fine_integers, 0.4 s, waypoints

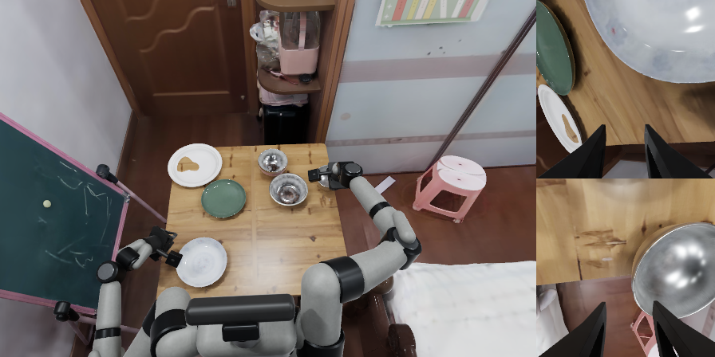R 541 -320 101, 17 1 -99, 99 -1 17, 36. L 361 281 79, 53 -39 -75, -58 48 -66, 30. Camera -124 -42 1148, 56 -2 -83, -5 -100 -1
54065,-32009,10078,21396,21293,1921,3612,36092,28067,7857,-11495,24086,-8892,3006

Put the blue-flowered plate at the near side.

54067,-32005,10064,21399,21287,1923,3606,21408,26922,7078,-9656,26466,-8339,3344
